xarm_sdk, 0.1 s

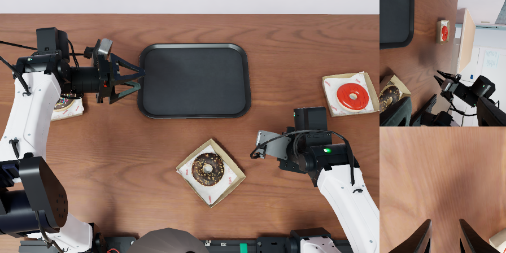R 255 -233 99, 41 0 -91, 90 -19 40, 24. L 366 138 249, 21 -92 -33, 8 -32 94, 54. Camera 2 21 890, 36 -1 -93, 0 -100 1
right.set_servo_cartesian([255.4, -232.5, 99.0, 156.5, -4.5, 80.2])
right.set_gripper_position(216)
left.set_servo_cartesian([365.9, 137.8, 248.7, 109.5, 0.3, 13.1])
left.set_gripper_position(480)

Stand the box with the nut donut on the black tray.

right.set_servo_cartesian([238.0, -211.1, 112.1, 152.9, -3.9, 89.7])
right.set_gripper_position(207)
left.set_servo_cartesian([366.1, 137.9, 248.9, 109.7, 0.2, 13.1])
left.set_gripper_position(476)
